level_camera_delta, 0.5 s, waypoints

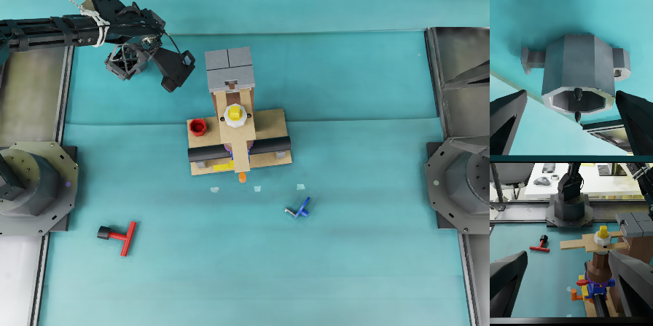R 225 379 159, -99 14 0, 0 1 100, 60. L -274 742 463, -41 87 28, -53 2 -85, 66. Camera 784, -2 96 26, 100 2 0

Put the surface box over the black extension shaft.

R501500500501499499499 L497508496497498502501
